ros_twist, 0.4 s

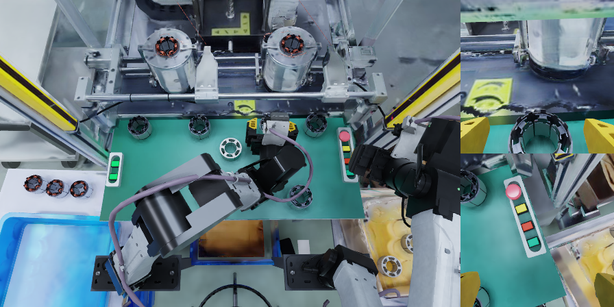R 219 -323 378, 46 -16 -87, -34 -94 0, 85. L 369 -105 279, 97 -7 -25, -7 -100 0, 73. Camera 45 -3 944, 34 1 -94, -1 -100 -1

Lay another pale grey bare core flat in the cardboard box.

right_twist: {linear: {x: 0.013, y: 0.054, z: -0.008}, angular: {x: 0.01, y: -0.02, z: 0.03}}
right_gripper: {position: 0.086}
left_twist: {linear: {x: -0.047, y: 0.064, z: 0.076}, angular: {x: 0.05, y: 0.33, z: 0.12}}
left_gripper: {position: 0.074}
